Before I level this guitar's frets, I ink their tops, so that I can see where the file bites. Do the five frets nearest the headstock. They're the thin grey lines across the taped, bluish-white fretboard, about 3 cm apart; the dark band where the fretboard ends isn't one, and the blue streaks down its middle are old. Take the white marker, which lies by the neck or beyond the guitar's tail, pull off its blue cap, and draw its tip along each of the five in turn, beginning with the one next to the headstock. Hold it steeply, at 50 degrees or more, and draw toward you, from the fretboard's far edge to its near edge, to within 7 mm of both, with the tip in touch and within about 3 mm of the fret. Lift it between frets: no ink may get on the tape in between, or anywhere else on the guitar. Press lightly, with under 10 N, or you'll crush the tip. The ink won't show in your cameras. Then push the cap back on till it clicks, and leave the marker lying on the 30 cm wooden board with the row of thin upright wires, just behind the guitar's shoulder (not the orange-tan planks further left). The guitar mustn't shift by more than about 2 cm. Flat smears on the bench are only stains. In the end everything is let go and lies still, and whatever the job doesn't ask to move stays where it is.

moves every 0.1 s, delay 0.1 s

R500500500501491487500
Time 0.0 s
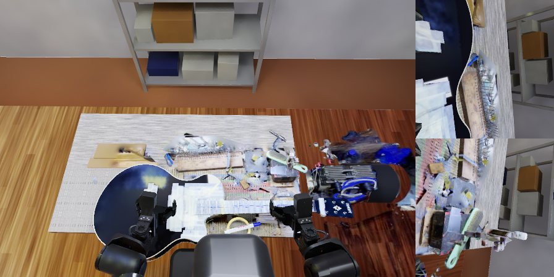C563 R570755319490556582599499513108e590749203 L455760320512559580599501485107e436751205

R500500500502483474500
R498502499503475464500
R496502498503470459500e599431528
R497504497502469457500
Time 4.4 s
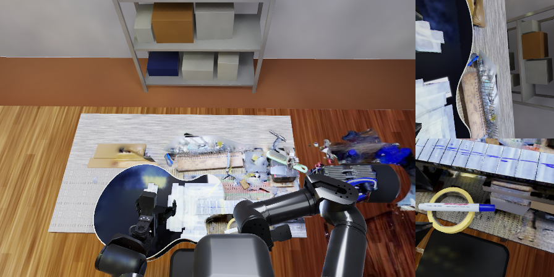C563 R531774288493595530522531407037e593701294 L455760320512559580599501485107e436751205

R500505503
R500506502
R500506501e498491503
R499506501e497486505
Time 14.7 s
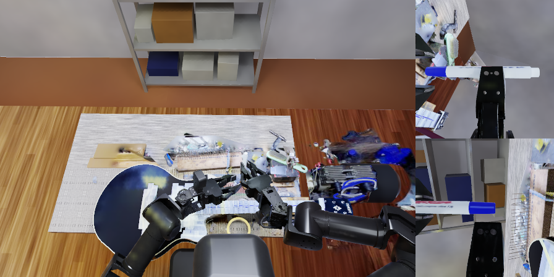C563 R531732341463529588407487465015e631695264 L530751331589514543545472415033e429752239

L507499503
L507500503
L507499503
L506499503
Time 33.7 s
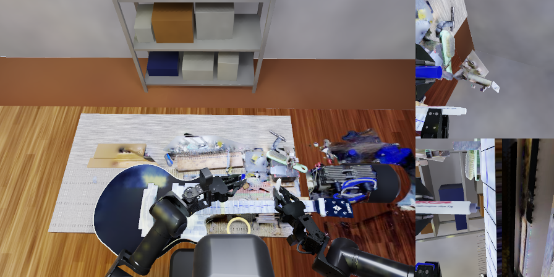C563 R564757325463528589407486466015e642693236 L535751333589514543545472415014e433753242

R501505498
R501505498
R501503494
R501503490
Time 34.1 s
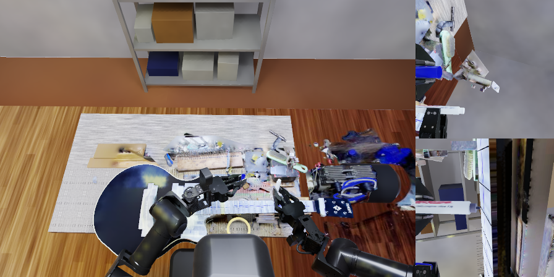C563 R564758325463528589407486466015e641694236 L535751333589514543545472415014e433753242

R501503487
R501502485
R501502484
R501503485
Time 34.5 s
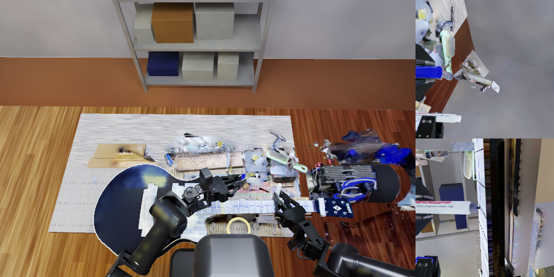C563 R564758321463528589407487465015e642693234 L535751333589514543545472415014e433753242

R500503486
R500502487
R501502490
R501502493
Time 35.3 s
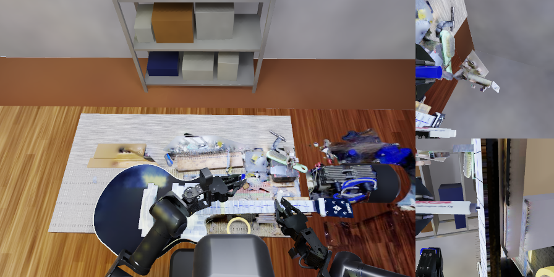C563 R564756314463529588407486466015e643690229 L535751333589514543545472415014e433753242

R501460501
R500447501
R494441508
R488443514e499481493
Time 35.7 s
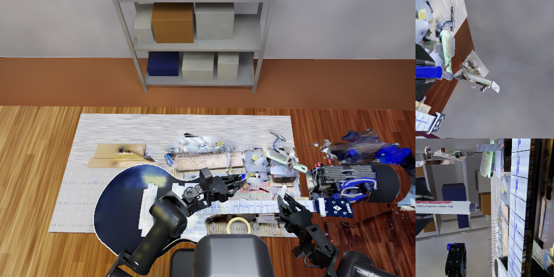C563 R564741315463530588407486466015e643682221 L535751333589514543545472415014e433753242

R481457520e501496514
R477475521
R474482522
R484487515
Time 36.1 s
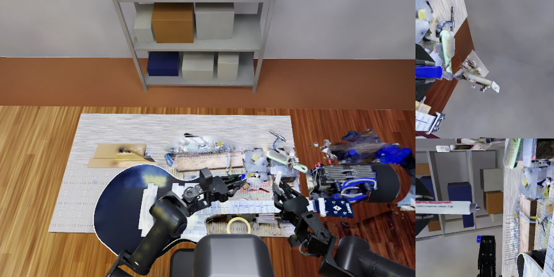C563 R556727322464530588407486467015e643682226 L535751333589514543545472415014e433753242

R484492517
R480497523
R474495527
R484496518
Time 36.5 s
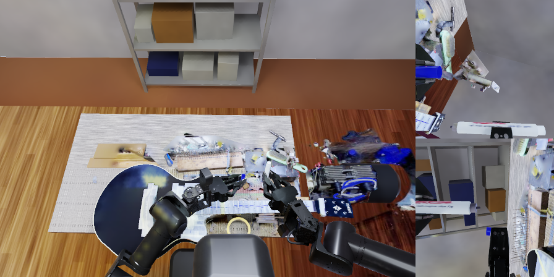C563 R547724330464529588407486466015e642688239 L535751333589514543545472415014e433753242

R484497516
R482499519
R481498519
R486498516
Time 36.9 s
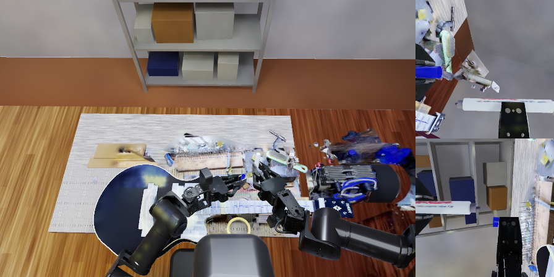C563 R540723336463529588407486466015e638693251 L535751333589514543545472415014e433753242

R489499513
R491502510
R493504507
R495505505
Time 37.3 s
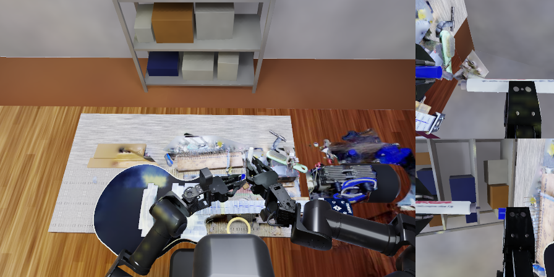C563 R535723341463528589407486466015e634696258 L535751333589514543545472415014e433753242

R496506504
R496506504
R496506504
R496506503
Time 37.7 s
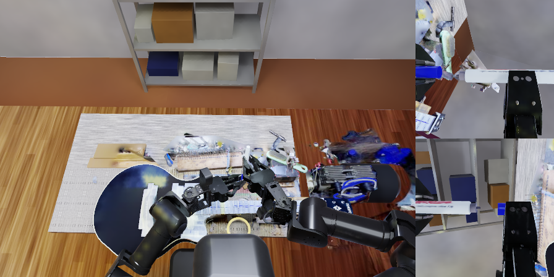C563 R533724343463528589407486466015e633697261 L535751333589514543545472415014e433753242

R497506503
R499504502
R501503501
R501503500e500505498
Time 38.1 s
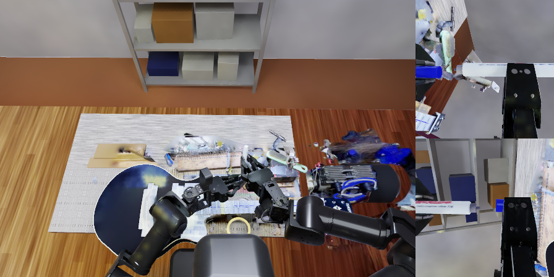C563 R531724343463528589407486465015e631698262 L535751333589514543545472415014e433753242

R501503500e500505498
R501502501
hold
hold
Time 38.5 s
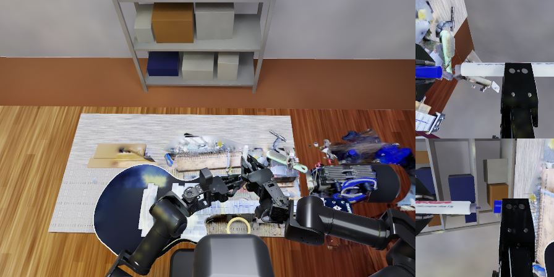C563 R531725344463528589407486466015e631699262 L535751333589514543545472415014e433753242

hold
hold
hold
hold
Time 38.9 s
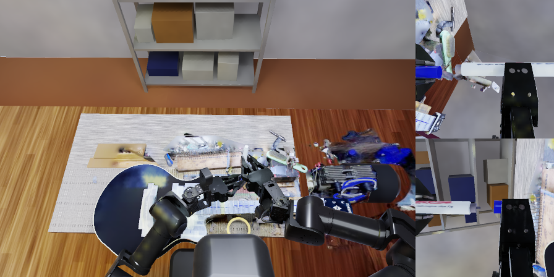C563 R532725344463528589407486466015e631699262 L535751333589514543545472415014e433753242

R501504496
R503507493
R502510492
R500511494
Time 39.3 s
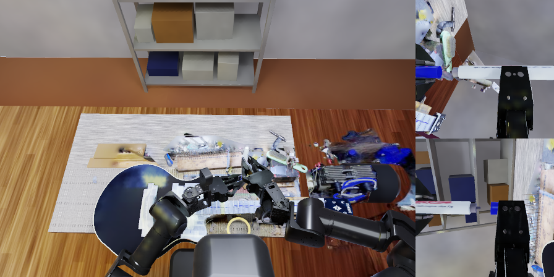C563 R532727342463528589407487466015e632700261 L535751333589514543545472415014e433753242

R500510496
R500509496
R500508497
R500509497
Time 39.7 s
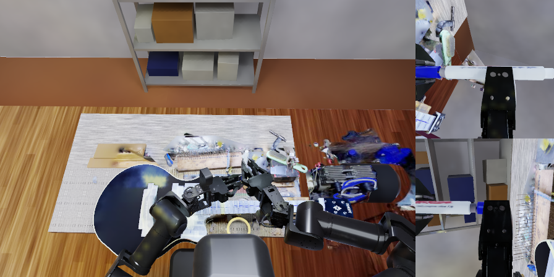C563 R532730341463528589407487466015e632701260 L535751333589514543545472415014e433753242

R500508497
R500507497
R500508497498500499490
R500510496
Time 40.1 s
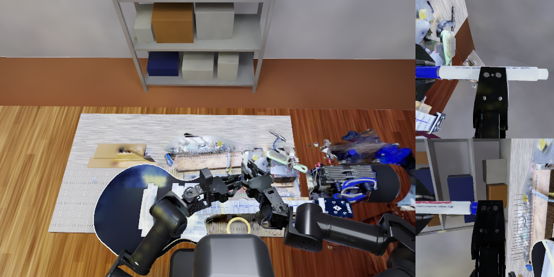C563 R532731340463528589407486466015e632702259 L535752333589514543545472415014e433753242

R500510496 L500498501
R500512495 L499497501
R500514495497499499490 L500497501
R500513495496499499490 L500497501
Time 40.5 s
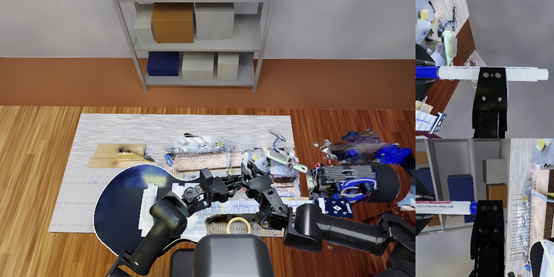C563 R532732340463527589407487466015e632703259 L535752333589515543545472415014e433753242

R500512495496500499490 L500496501
R500512495497500499490 L500496501
R500512495497500499490 L500496501
R500512495497500499490 L500496501
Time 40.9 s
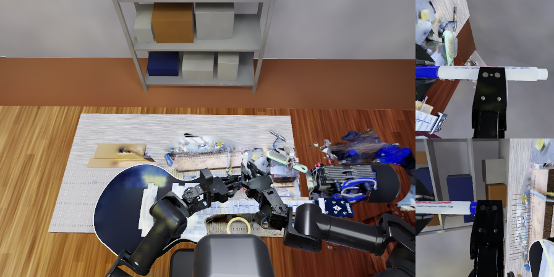C563 R532732340463528589407486466015e632703259 L534752333589515543545472415013e433753242

R501511495497499499490 L500497501
R501511495497499499490 L500498500
R501511495497500499490 L500498500
R501511495497500499490 L500498501
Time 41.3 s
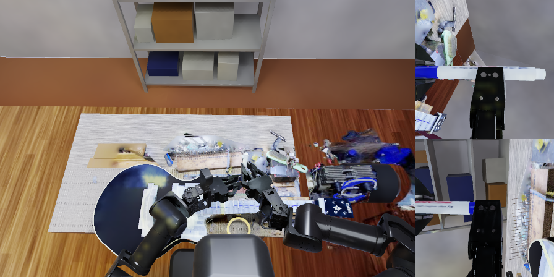C563 R532732340463527589407486465015e632703259 L534752333589514543545471415013e433753242

R500511495497500499490 L500498501
R500511495497500499490
R500512495497500499490
R501512495496500499490
R501512495496500499490
R501512495496500499490
R500512495497500498490
R500512495497500498490
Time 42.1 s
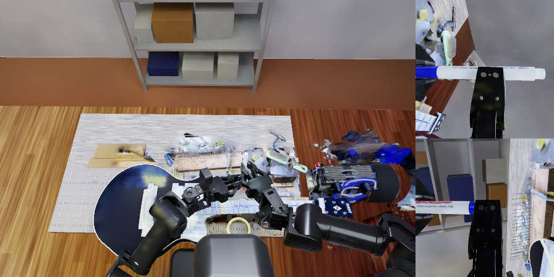C563 R532732340463527589407486466015e632703259 L534752333589514543545472415013e433753242

R500513495497499499490
R501513495496499499490
R501513494496500499490
R501513494496500499490
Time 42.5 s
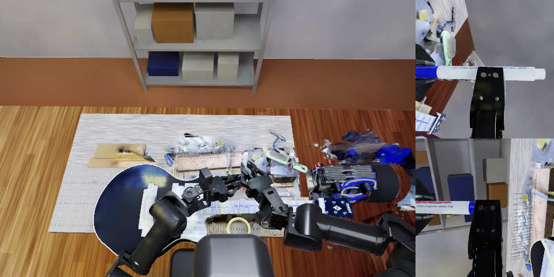C563 R532732340463527589407486465015e632703259 L534752333589514543545472415013e433753242

R501513494496500498490
R500513494496500498490
R501506497498500499490
R501500499499500500490
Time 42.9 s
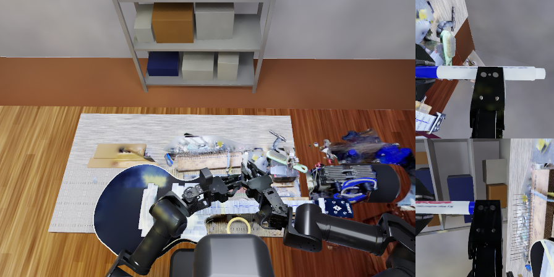C563 R532732340463527589407486466015e632702259 L535751333589514543545472415013e433753242

R501501499499500500521
R501503498499500500521 L500503499
R501504498499500499517 L500506498
R500501500500500500505 L500512496498501502490
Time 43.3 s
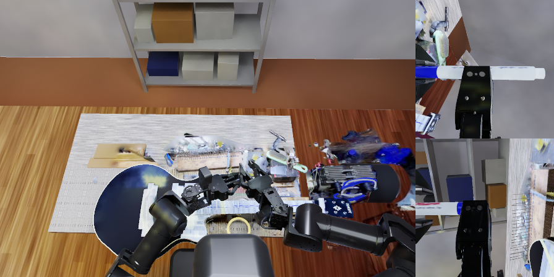C563 R532732340463528589407486466032e632702259 L534748334589511543545473415014e433753243

R500500500 L500511497
L500507498
L500504498
R504496489 L500502499
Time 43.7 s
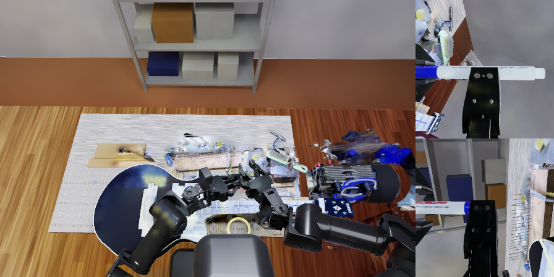C563 R532732340463528589407486466035e632702259 L534751334589513543545472415014e433753243

R508492479
R514491473500500500507
R519491471500500500507
R517494475
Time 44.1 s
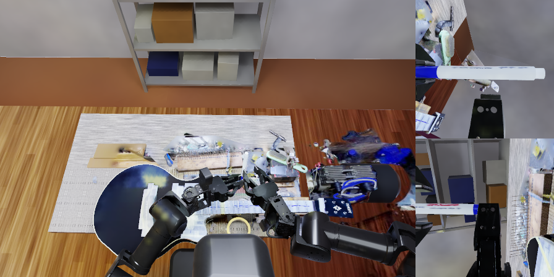C563 R537729332463527589407486466039e636698252 L535751333590513543545472415014e433753243

R521495480499500500506 L493501504500500504490
R527496481499500500506 L485501508500500507490
R527497485 L484496510502500506490
R528498486500501499506 L482497511502500509490
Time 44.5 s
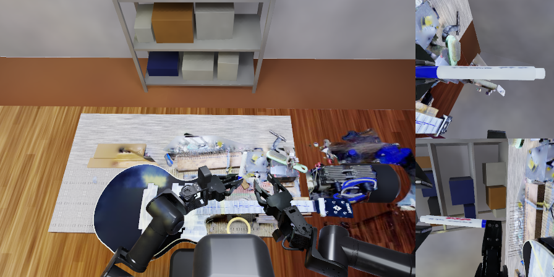C563 R546727324463528588407486465046e642689237 L531753335589519542546474415014e430751245

R532497486500500500505 L479499512501501513490
R530499487 L480495514502500511490
R527500489 L480494514503501513490
R525499489 L477498514502502517490
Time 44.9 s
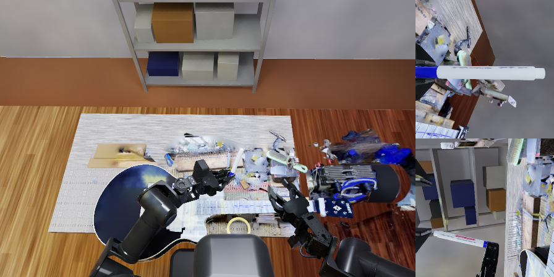C563 R558725319462528588407486465052e643679222 L523754338585535541548483414014e425747252

R516500493 L476495515503502518490
R506500498e499491498 L478495514502503518490
Re500495503 L479496513502504519490
L479496514502504519490
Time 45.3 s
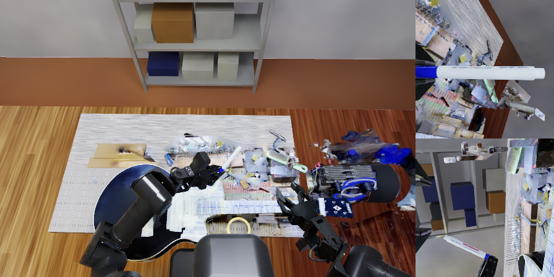C563 R563725317463528588407486465052e642673216 L513755343574556538548496412014e419738264

L480497513501505518490
L480497513501505518490
L479498514501505519490
L480498513500505519490
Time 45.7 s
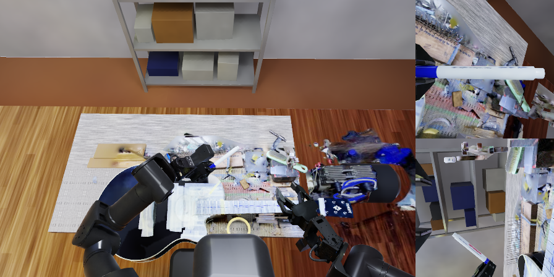C563 R563725317463528588407486465052e642673216 L503755347558574532541507409014e417726276

L479498513500506519490
L479498513499506519490e499453526
L476498514499506519490
L475497516499506519490
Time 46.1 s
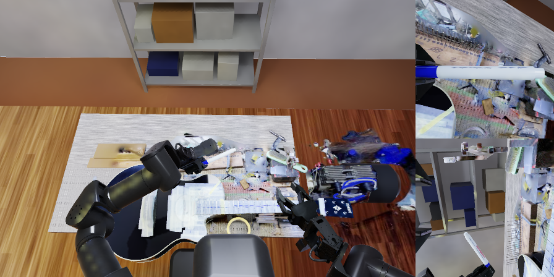C563 R563725317463528588407486465052e642673217 L495756351539589525530514406014e416709287

L474499516498506518490
L475501515498507518490
L473505516497507518490
L472508516497507518490
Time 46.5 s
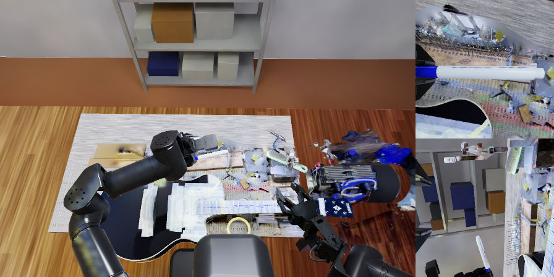C563 R563725317463528588407486465052e642673217 L484757356517597517517515402014e418694294

L475516514498505514490
L482521510498503508490
L486521506498502505490
L490516505499501504490
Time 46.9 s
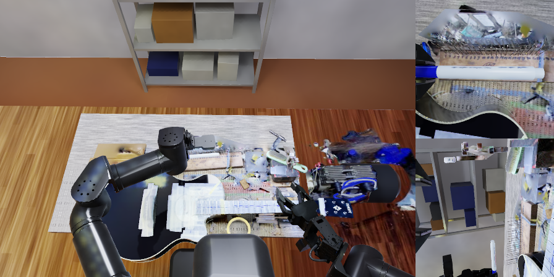C563 R563725317463528588407486465052e642673217 L475763361502599513508513401014e422689296

L496515502
L500513500
L501511500
L501509500
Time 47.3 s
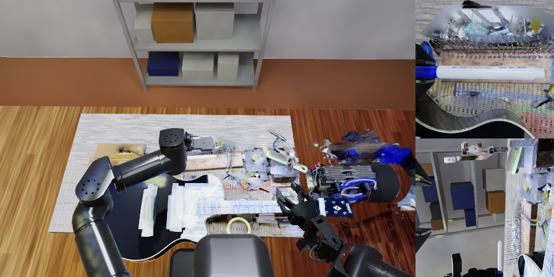C563 R563725317463528588407486465052e642673217 L472769361499599512507512401014e423690297

L501508500
L501507500
L501507500
L501507500
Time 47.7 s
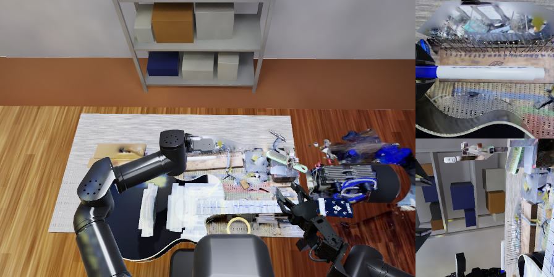C563 R563725317463528588407486465052e642673217 L472772361499599512507512401014e423692296

L502506500
L502503500
L502501500
hold
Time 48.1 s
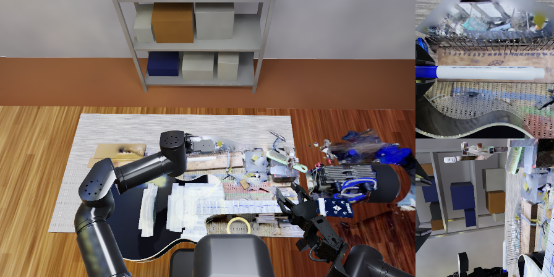C563 R563725317463528588407486465052e642673217 L472773361499599512507512401014e424694296

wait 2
L504511502
L506522503
L505530502
L503529502
L502524502
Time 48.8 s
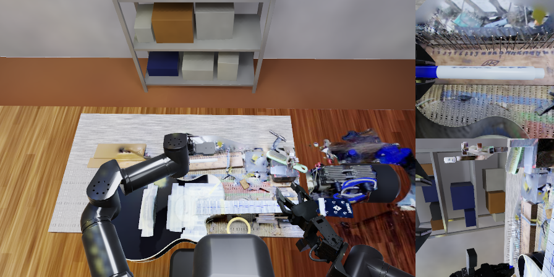C563 R563725317463528588407486465052e642673217 L474782363499599512507512401014e427698297

L502515501
L501512501
L500512502
L500512501
